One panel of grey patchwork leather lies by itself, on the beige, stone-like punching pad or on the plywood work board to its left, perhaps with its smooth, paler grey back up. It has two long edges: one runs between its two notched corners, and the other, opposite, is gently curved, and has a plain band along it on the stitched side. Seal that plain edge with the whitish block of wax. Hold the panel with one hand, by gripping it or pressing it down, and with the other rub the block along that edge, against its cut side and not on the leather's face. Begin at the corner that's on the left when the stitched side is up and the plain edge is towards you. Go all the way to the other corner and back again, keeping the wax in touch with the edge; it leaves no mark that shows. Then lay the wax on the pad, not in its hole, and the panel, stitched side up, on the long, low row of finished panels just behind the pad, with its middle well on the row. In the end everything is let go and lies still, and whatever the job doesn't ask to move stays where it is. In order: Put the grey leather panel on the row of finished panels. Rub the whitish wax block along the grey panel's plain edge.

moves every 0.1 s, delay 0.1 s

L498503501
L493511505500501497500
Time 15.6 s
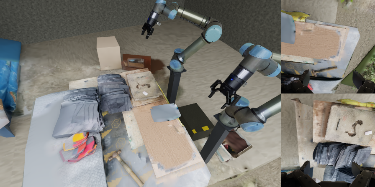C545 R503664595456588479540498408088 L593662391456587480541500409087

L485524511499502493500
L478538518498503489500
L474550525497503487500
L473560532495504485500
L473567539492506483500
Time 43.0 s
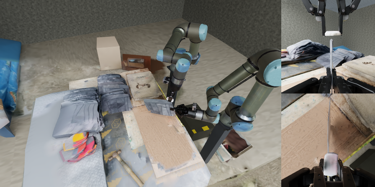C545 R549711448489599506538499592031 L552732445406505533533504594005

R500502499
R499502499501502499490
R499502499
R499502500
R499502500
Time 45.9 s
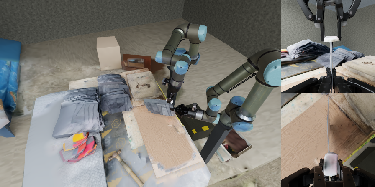C545 R548714447491599506541498591031 L552732445406505533533504594005

R492501503498500495490
R492501504499500495490
R491501504498501495490
R492501503498501495490
R491501504498500495490
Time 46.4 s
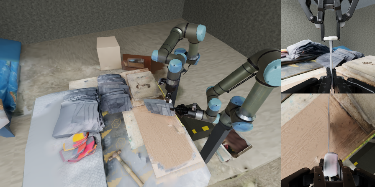C545 R545714448499600502541498591031 L552732445406505533533504594005

R491501504498500495490
R491501503498500496490
R491501503499501497490
R491501504499500496490
R491502504498500496490
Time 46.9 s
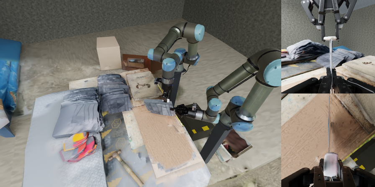C545 R542714449506600499541498591031 L552732445406505533533504594005

R491502503498500496490
R490502504498500496490
R490502504499500496490
R491502504498500496490
R492502503499500496490
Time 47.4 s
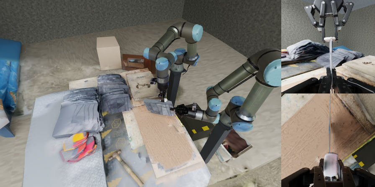C545 R537715451513599496541498591031 L552732445406505533533504594005

R491503503498500496490
R490503504499500496490
R490503504498500497490
R491503504499500496490
R492503503498500496490
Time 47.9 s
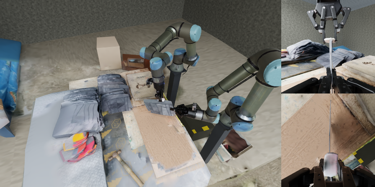C545 R533716452519598494540498591031 L552732445406505533533504594005

R491503504499501496490
R491503504498501497490
R491504504499500497490
R492504504498500497490
R491504504499500497490
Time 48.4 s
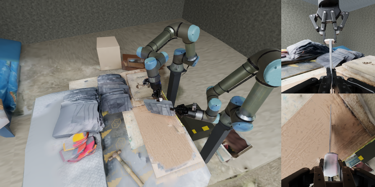C545 R530717453524597491541498591031 L552732445406505533533504594005

R491504504499500497490
R491504504
R492504504499500497490
R492504504
R492505505499500497490
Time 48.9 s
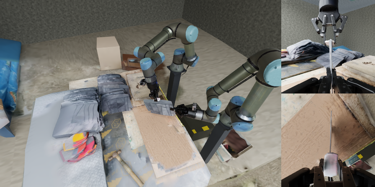C545 R526719455528595489541498591031 L552732445406505533533504594005

R492505505
R492505505499500498490
R492505504
R491505504499500498490
R491506505
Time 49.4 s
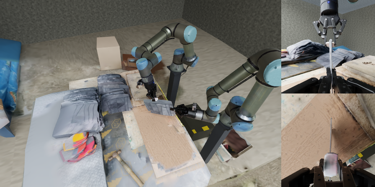C545 R522720457531594488541498591031 L552732445406505533533504594005

R490506505500500498490
R491506506
R490506506500500498490
R490506506
R489507506
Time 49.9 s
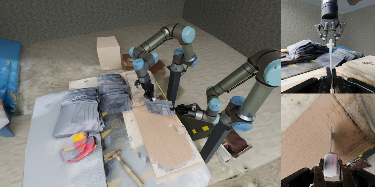C545 R518722459533593487540498591031 L552732445406505533533504594005

R487508507500500499490
R486508507499500498490
R491506505
R492506505
R491506506500500499490
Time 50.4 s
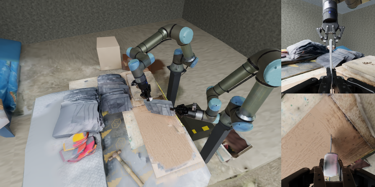C545 R513725461535593486540498591031 L552732445406505533533504594005

R491506505
R492506505499500497490
R492506504499500497490
R490507505499500496490
R493506504
